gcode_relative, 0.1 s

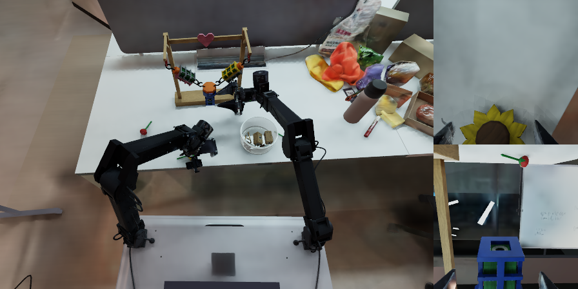R 530 17 129, -9 99 -10, -100 -9 3, 61. L 321 136 28, 26 13 -96, -92 -25 -29, 60. Camera -95 13 865, 48 2 -87, 1 -100 -1

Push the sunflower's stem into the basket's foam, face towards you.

T1 G91 G1 X-1.3 Y4.2 Z0.7 A0.4 B0.0 C-0.8 S62.4
T2 G91 G1 X0.0 Y0.0 Z0.0 A0.0 B0.0 C0.0 S58.9
